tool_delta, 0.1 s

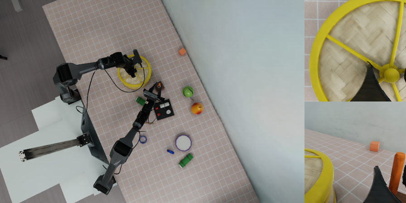R 43 1104 239, 44 5 90, 90 -1 -44, 31. L -116 1081 342, 25 96 10, 39 -1 -92, 42. Camera 1199, 0 99 12, 100 0 0

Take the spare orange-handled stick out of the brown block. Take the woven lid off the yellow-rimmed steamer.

R498502501499498502495 L500499505500501499500
